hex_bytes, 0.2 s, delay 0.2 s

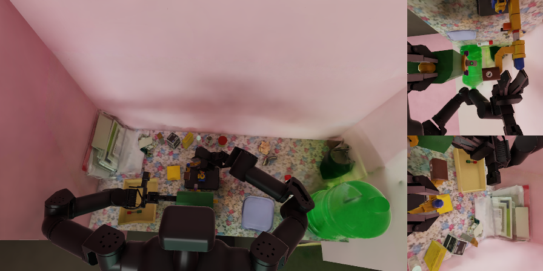R -44 1145 347, -74 67 11, 15 1 99, 31. L -139 1182 181, 100 -1 -4, -2 -100 -9, 18. Camera 1399, 0 92 40, 100 -1 0

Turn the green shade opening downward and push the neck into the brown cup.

800800800800800800B367D685777F7F77DD7BBFFF
